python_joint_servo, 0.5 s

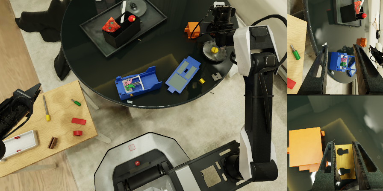R joints -19 153 -100 -17 -5 4, 590 -556 71, 72 -34 -60, -43 -90 0, 22. L joints -5 124 -60 -34 -31 -51, 495 205 197, 69 -57 -45, 8 -55 83, 35. Camera 157 -33 742, 31 -13 -94, -39 -92 0
right.servo_j([-0.339, 2.669, -1.737, -0.297, -0.088, 0.070])
right.gripper.move(0.022)
left.servo_j([-0.095, 2.159, -1.046, -0.586, -0.546, -0.890])
left.gripper.move(0.035)

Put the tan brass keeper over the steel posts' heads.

right.servo_j([-0.183, 2.596, -1.636, -0.467, 0.211, -0.199])
right.gripper.move(0.010)
left.servo_j([-0.225, 2.383, -1.236, -0.938, -0.943, -1.571])
left.gripper.move(0.036)
